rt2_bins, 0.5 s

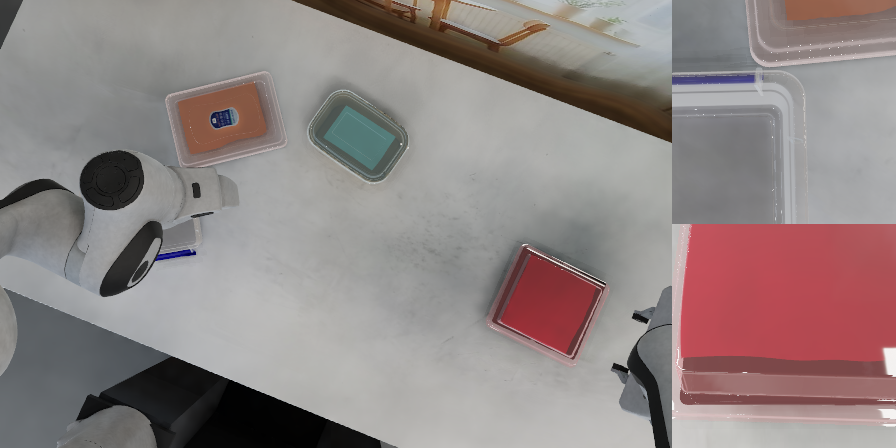R 519 -484 116, 1 25 -97, 100 -1 0, 77. L 433 263 109, 1 2 -100, 53 -85 -1, 36. Camera 438 -14 973, 8 4 -100, 40 -92 0

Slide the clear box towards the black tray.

0 128 128 128 128 128 128 0 128 128 108 127 127 128 153
